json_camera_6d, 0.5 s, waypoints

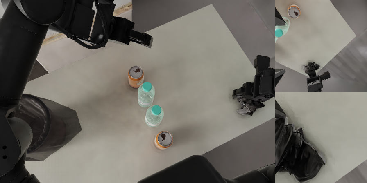R 448 26 1065, -1 27 96, 98 19 -4, 70. L 1 -137 678, 56 9 82, 79 25 -56, 77. Camera 1050, 0 -27 -96
{"right": {"position": [0.448, 0.026, 1.065], "rotation": [0.196, -0.944, 0.267, 0.981, 0.191, -0.045], "gripper": 0.070}, "left": {"position": [0.001, -0.137, 0.678], "rotation": [0.259, -0.963, -0.070, 0.787, 0.252, -0.563], "gripper": 0.077}}

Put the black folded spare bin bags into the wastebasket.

{"right": {"position": [0.431, 0.015, 1.031], "rotation": [0.093, -0.969, 0.229, 0.995, 0.084, -0.050], "gripper": 0.029}, "left": {"position": [0.001, -0.137, 0.678], "rotation": [0.259, -0.964, -0.069, 0.788, 0.252, -0.562], "gripper": 0.078}}
